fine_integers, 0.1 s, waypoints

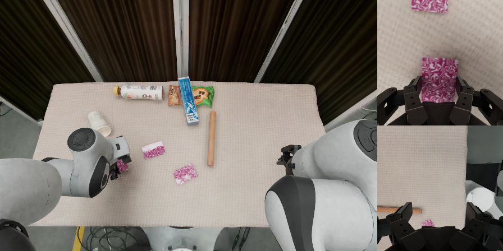R 331 -242 308, 2 0 -100, -100 -1 -2, 85. L 399 287 34, 2 2 -100, -90 -44 -3, 54. Camera 214 4 914, 39 1 -92, 6 -100 1
33117,-24234,30821,-22265,21985,-147,8498,39933,28700,3394,-26429,16453,-84,5351

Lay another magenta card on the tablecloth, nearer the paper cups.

33113,-24235,30818,-22265,21986,-146,8500,38438,30212,3394,-26216,16504,-238,4355
